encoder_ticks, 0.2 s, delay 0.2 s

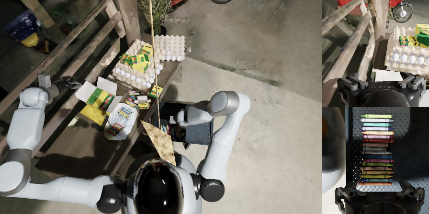R joints -119 -73 47 116 94 -30 -6, 365 -199 -34, 3 -9 -100, 97 -23 5, 102. L joints 95 26 -54 -76 -98 30 30, 655 439 321, 74 -33 -58, -40 -92 2, 102. Camera 6 -18 1156, 43 -3 -90, -10 -99 -2
700,1219,2581,3368,3122,1711,1982,102,3128,2348,1429,1186,929,2386,2389,102

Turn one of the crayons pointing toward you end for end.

690,1215,2578,3364,3124,1715,1988,102,3128,2348,1429,1186,929,2386,2389,102
